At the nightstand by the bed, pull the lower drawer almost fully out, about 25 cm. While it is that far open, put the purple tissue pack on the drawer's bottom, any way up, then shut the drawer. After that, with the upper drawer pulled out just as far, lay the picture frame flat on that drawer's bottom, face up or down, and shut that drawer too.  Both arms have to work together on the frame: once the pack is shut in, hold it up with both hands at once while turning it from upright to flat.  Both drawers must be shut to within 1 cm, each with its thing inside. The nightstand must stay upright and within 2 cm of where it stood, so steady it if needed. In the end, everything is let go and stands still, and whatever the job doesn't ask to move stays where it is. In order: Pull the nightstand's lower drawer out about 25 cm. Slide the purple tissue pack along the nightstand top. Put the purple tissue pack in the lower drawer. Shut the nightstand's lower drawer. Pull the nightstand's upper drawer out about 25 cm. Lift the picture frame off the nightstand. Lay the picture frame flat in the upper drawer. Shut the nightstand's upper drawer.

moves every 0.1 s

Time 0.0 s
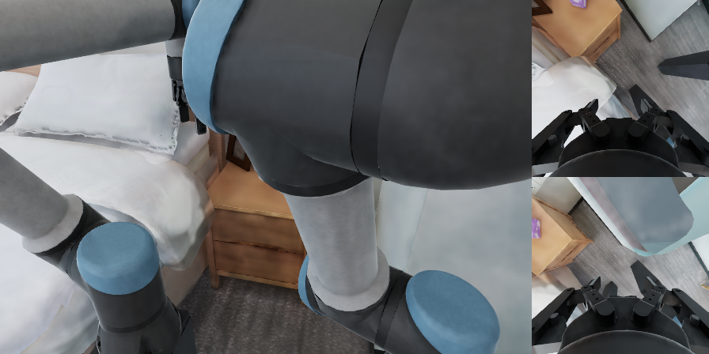C529 R579577409497600498560501420085 L459573438499600500558500419085

R489508503 L504505508
R478516505 L507510516501499500500
R459530509 L513519530502499499500
R448539511 L516524538503498499500
R439545513 L518528544503498499500
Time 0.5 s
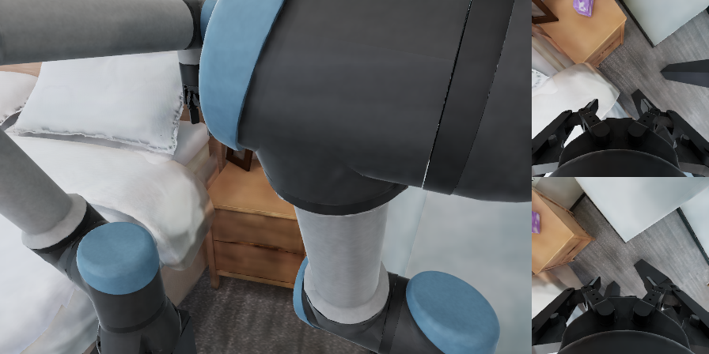C529 R565587413497600499560501420085 L464579449501600503559502420085

R438546513 L518529544503498500500
R441547514 L517529544502499499500
R444549515 L517529544502499499500
R453553519504501503500 L517528544503498499500
R458556522509503506500 L518528544503498500500
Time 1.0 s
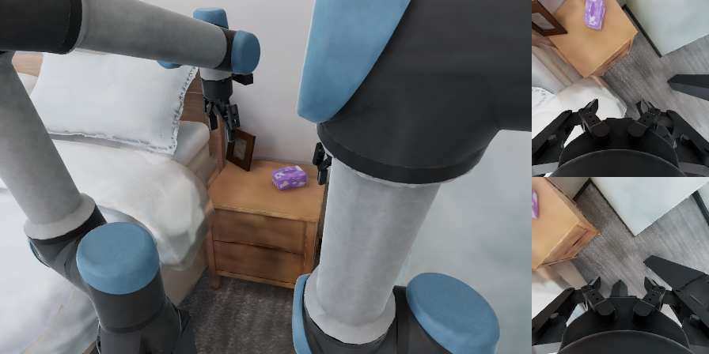C529 R540608421495600502559505420085 L473591469502600508561505421085

R468561527515504509500 L518528544503498499500
R472563529517505510500 L518528544503498499500
R477566531518505511500 L518528544503498499500
R478566531518505511500 L518528544503498500500
R479566532518505511500 L518528545502498499500
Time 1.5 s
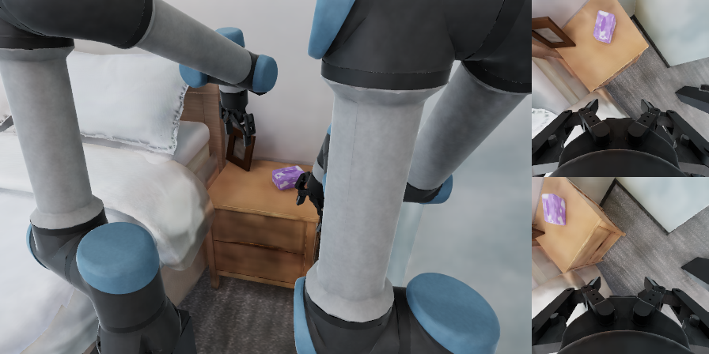C529 R528636436481593531550537422085 L481603490503599513563508423085

R480566531518505510500 L518528544503498499500
R479566532518506511500 L518528545503498499500
R479566531518505511500 L518529544503498499500
R479566531519505511500 L517529545502498499500
R479565531519505510500 L517529544502498499500
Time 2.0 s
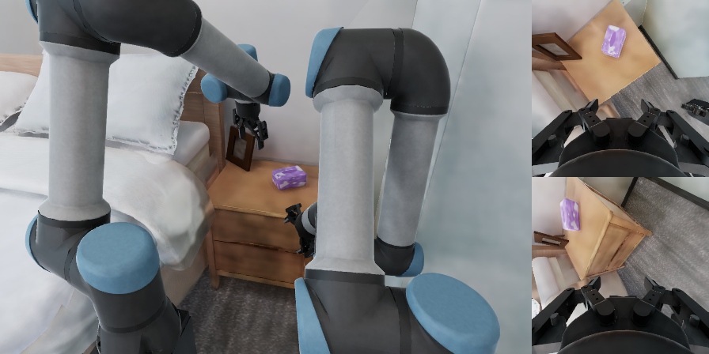C529 R519665452470575559535566434085 L490615510505598518566510425085

R479565532519505511500 L518529544503498499500
R479564532518505511500 L518529543503498499500
R480565531518505511500 L519530542503498500500
R479565531518505511500 L520530541503498500500
R480565531518505511500 L522532539503499499500
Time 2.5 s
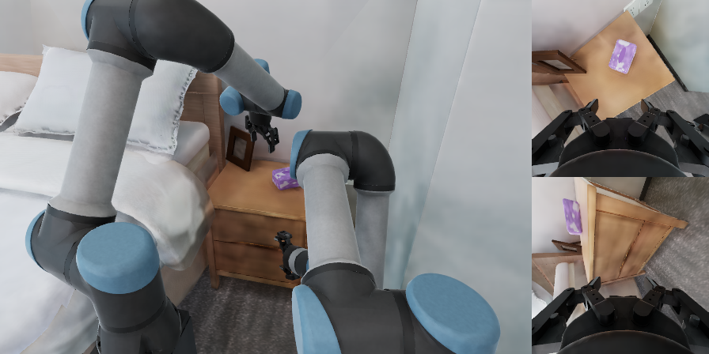C529 R510694468465547581517588456085 L499628530506597524568514428085

R480565532518505510500 L524533537502499499500
R480565532518505510500 L526534535502499499500
R480565531519505510500 L527534534502498500500
R482561535516504510500 L529536532502499499500
R483557539513504508500 L531537530502499500500
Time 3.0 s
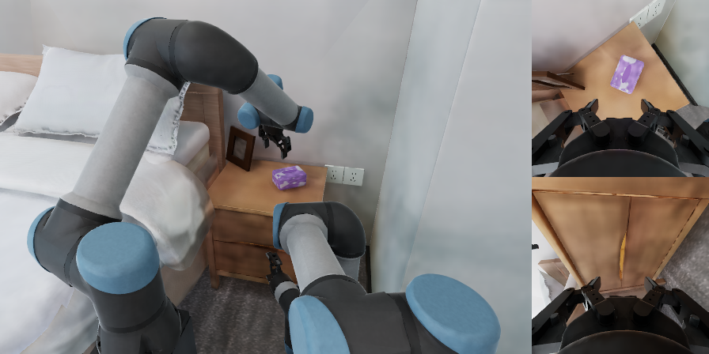C529 R502722484467516593500598483085 L511642546507596528570515430085

R487546544506502504500 L529534526502499499500
R489539543 L526530523
R494525533 L518522516
R495518521 L513517511500500500500
R498509508 L506510503
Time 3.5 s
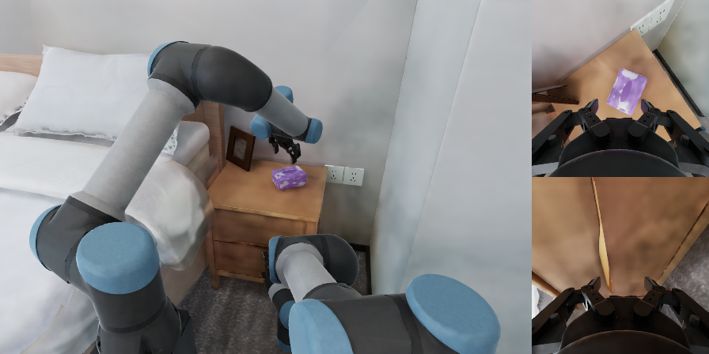C529 R498734500467512594497599487085 L519651555508595530571516431085

R499506502 L503506500
R500503498 L501504498
R500503498 L501504498
R500503498 L501503498
R500503498 L501503498
R500502498 L500503498
R500502499 L500502499
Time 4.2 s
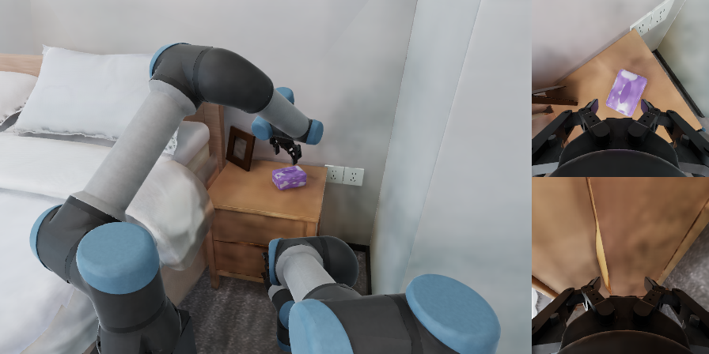C529 R498735500467512594497599486085 L520652555507595530571516431085

hold
hold
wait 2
R500501508 L500502503500494500500
R500503517 L499504506499488499500
R501503519 L499506512497477497500
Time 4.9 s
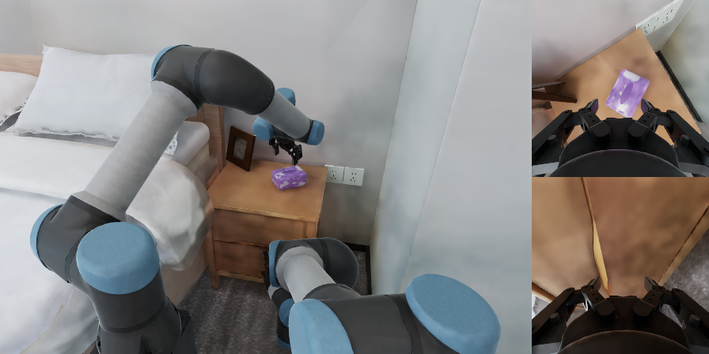C529 R498736504467512594497599486085 L520653556505595529577515438085

R501503515 L498507515496472496500
R502501510 L498508519496467496494
R502500509 L496508519496467496494
R503500508 L496508520496467496492
R503500508 L495508519496467496500
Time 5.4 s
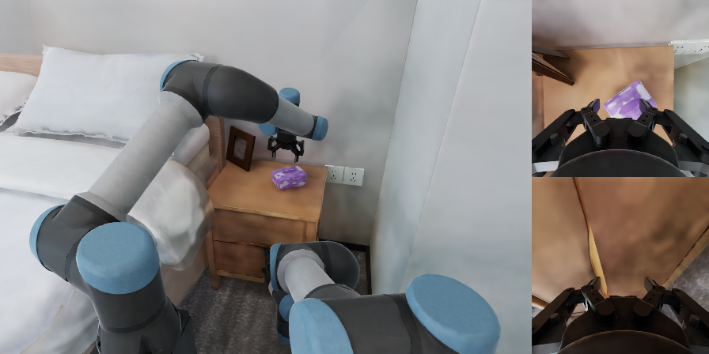C529 R498737508467512594497599486085 L520657564498597524598507482078

R503500508 L496508519496467496500
R503500508 L496508519496467496500
R502501506 L496509519496467495495
R501503503 L496511518496467496495
R501504500 L496518514498478497495
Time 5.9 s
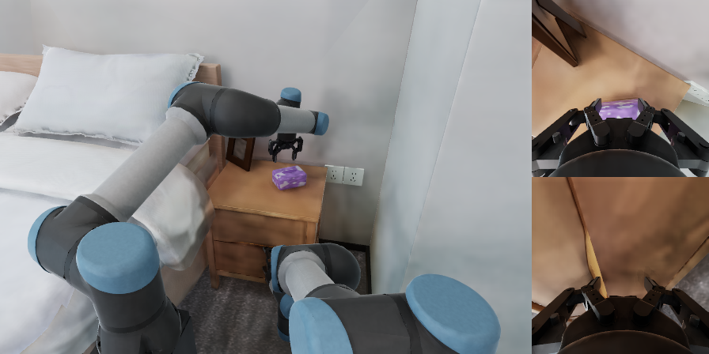C529 R499737510467512594497599486085 L519662571494599515595501532072

R501504500 L496524511499488499500
R501504499 L495528506
R501504499 L496527505
R501505498 L496520503
R501507498 L497513503
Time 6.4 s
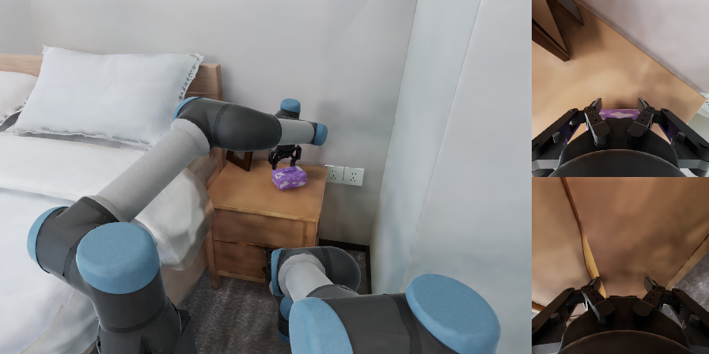C529 R499738510467512594497599487085 L518673573493599514593501538072

R501507498 L497505502
R501506498 L498502502
R501507497 L497499502
R501507497 L497499502
R501506497 L497499502
R501507497 L498499502
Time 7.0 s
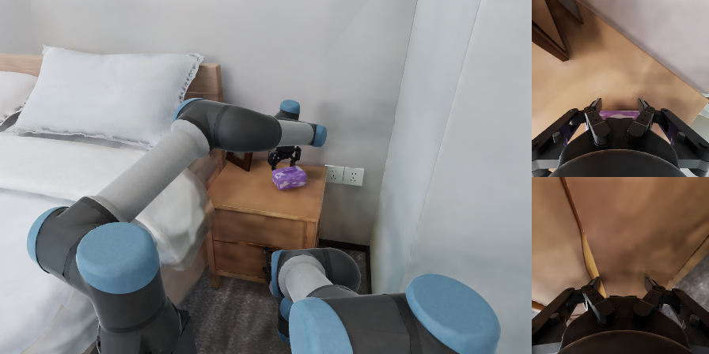C529 R499738510467511594497599487085 L518674574494599514593501538072

R501507498 L498499501
R501507498
R501507498
R501507497
R501506498
R501505497 L502499497
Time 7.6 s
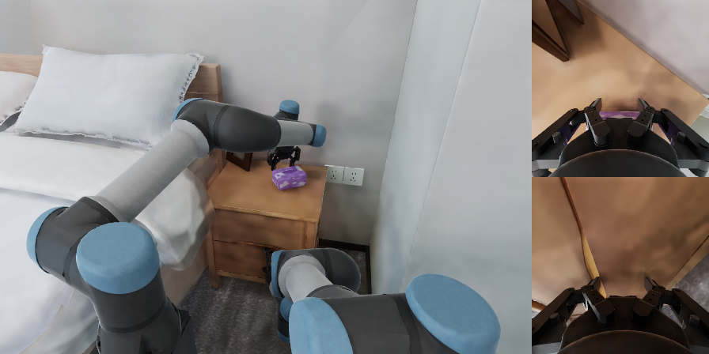C529 R499738510467511594497599488085 L517674574494599514593501538072

R501504497 L504499493
R500504493 L507499487499503499500
R499505491 L511498483497506498500
R498505486 L516498477495511498500
R498505484 L519498474494513498500
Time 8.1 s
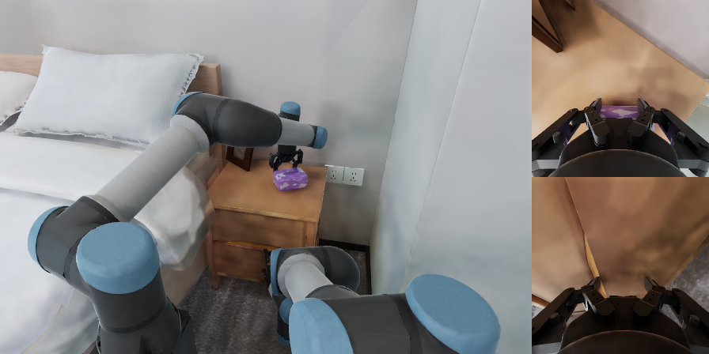C529 R498738507467511594497599487085 L521675567496599510595500530072

R496505479 L519498471495515499500
R496505477 L517498470497515499500
R495506472 L515498469499515499500
R494506469 L514497469500515499500
R493507466 L513496469500514500500
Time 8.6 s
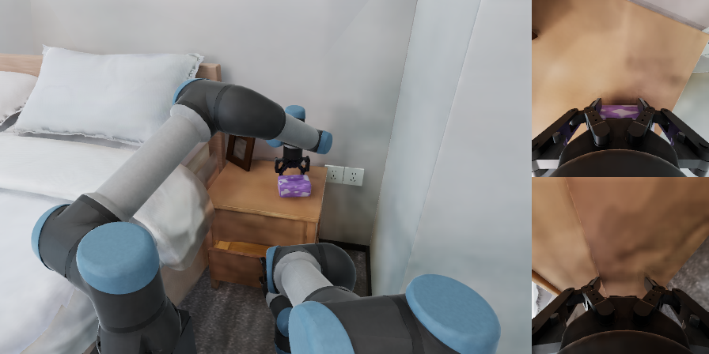C529 R495738495467511594497599488085 L527675554500600507600500508072

R493507464 L512496468500513500500
R493507463 L510497468500512500500
R493508463 L508497468500512500500
R493508463 L506497468500511500500
R493508463 L504497467500510500500
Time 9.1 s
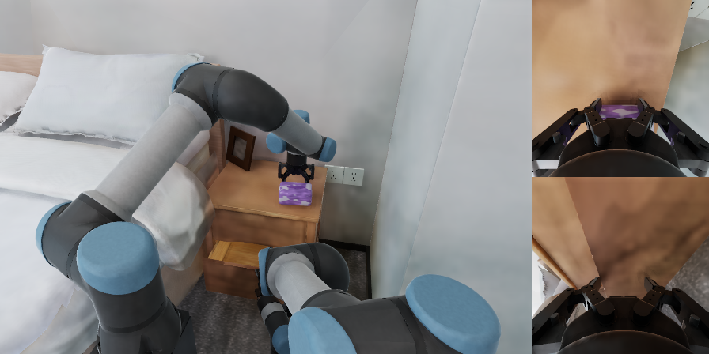C529 R492738480467510594497599488085 L529675540500600506599500489072

R493509462 L503498467501509500500
R493509462 L502498467501508500500
R493509462 L501497469501506500500
R493509462 L499497470500505500500
R493508462 L499497474500503500500
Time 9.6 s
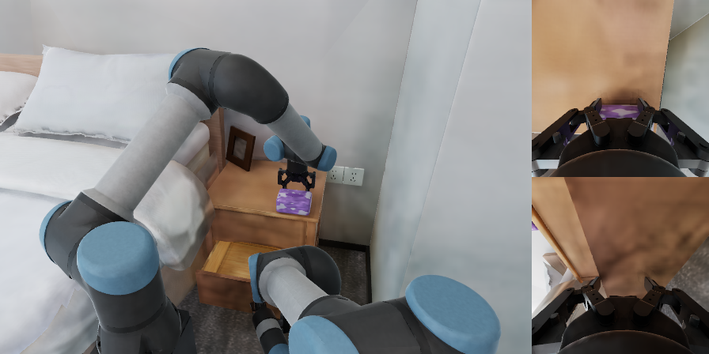C529 R488738465467510594497599488085 L529675526501600507598500480072

R493508462 L499498477
R493508464 L499497483500501499500
R494508467 L499498485
R495508472 L500497490
R496507476 L501498493
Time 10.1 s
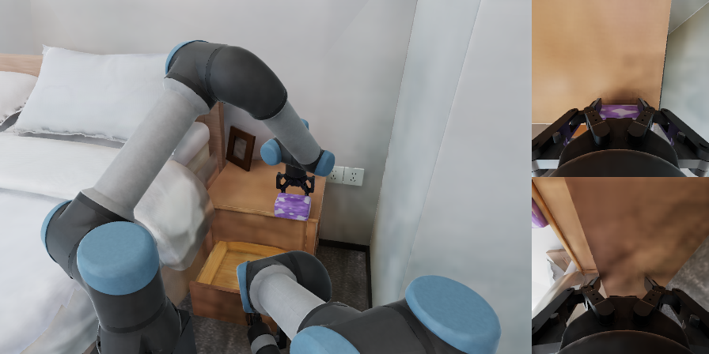C529 R485738452468510594497599488085 L527675520502600506598500478072

R498507483 L502497497
R499507487 L502498498
R500507492 L503498498
R500507494 L502498498
R501507496 L502499499
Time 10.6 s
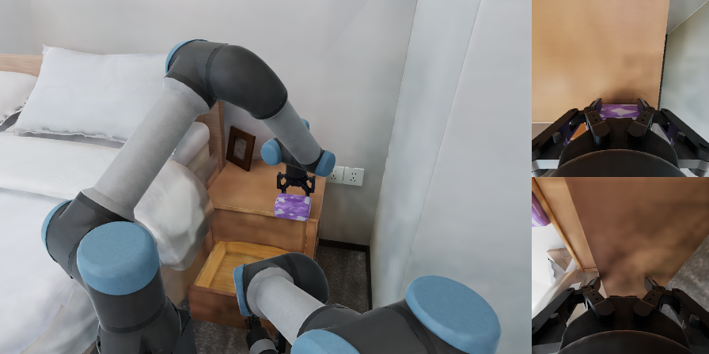C529 R484738449468510594497599488085 L528675519502600506598500478072

R501507496
R501507496
R501507496
R501507496
R501507496
R500501496 L501486502
R500495496 L501473505
R500476496 L498453512500502501500
R501458499 L495444518501503501500
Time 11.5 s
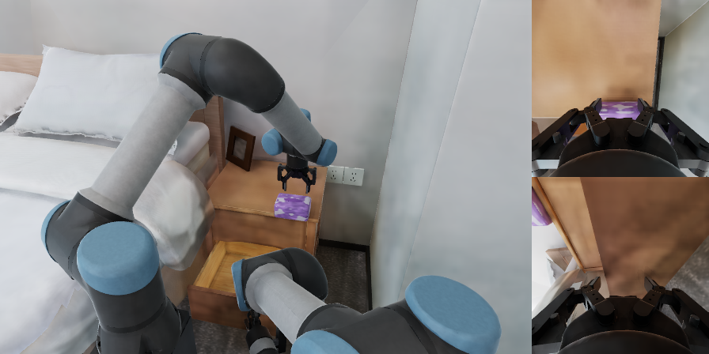C529 R485734447468512594497599486085 L528664521501600506597500477072

R502437500 L481450528502515502500
R504428501 L469464534503525504500
R508425505 L457476540504534506500
R512428511 L455478541504533506500
R522438524503508499500 L453479542504533505500
